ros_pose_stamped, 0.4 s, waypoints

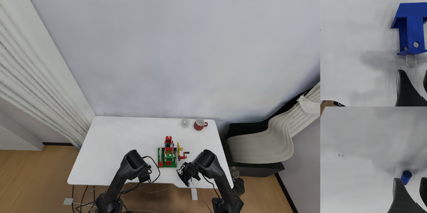R 239 -206 31, 28 -37 -89, 79 62 -1, 24. L 244 190 44, 43 22 -88, 44 -90 -1, 23. Camera -63 62 1103, 66 -1 -75, 1 -100 2
right_pose: {position: {x: 0.2386, y: -0.2061, z: 0.0311}, orientation: {x: 0.423, y: 0.875, z: -0.109, w: 0.210}}
right_gripper: {position: 0.0237}
left_pose: {position: {x: 0.2437, y: 0.1896, z: 0.0441}, orientation: {x: -0.943, y: -0.220, z: -0.243, w: 0.060}}
left_gripper: {position: 0.0231}

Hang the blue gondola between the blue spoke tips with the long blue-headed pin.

right_pose: {position: {x: 0.2465, y: -0.2128, z: 0.0137}, orientation: {x: 0.425, y: 0.874, z: -0.104, w: 0.211}}
left_pose: {position: {x: 0.2571, y: 0.1940, z: 0.0267}, orientation: {x: -0.940, y: -0.224, z: -0.250, w: 0.057}}
left_gripper: {position: 0.0242}
